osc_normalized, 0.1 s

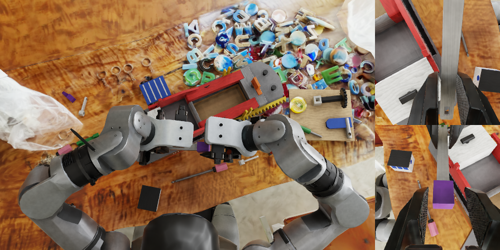R 231 -34 177, -2 72 -70, 100 -2 -5, 35. L 230 44 149, -6 -34 -94, -100 3 5, 14. Camera 117 -2 846, 23 1 -97, 4 -100 0

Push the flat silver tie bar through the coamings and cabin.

[0.000, -0.004, 0.005, 0.000, 0.000, 0.000, 0.13, -0.001, -0.007, -0.009, 0.014, -0.004, -0.012, 1.00]
